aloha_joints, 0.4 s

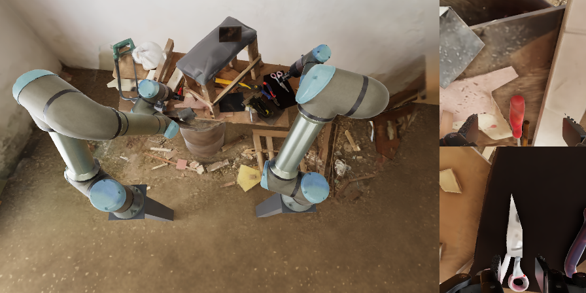R joints 68 -65 110 -147 -70 -50, 641 -414 63, 30 25 -92, -53 85 6, 40. L joints 53 -69 129 -179 -82 -14, 552 195 55, 47 -17 -87, 36 93 0, 88. Camera -152 -13 1092, 36 -2 -93, -4 -100 1
[0.922, -1.208, 2.245, -3.121, -1.438, -0.236, 1.00, 1.193, -1.140, 1.926, -2.562, -1.227, -0.878, 0.46]

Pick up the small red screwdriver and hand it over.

[0.922, -1.208, 2.245, -3.121, -1.438, -0.236, 1.00, 1.193, -1.156, 1.919, -2.539, -1.227, -0.878, 0.45]
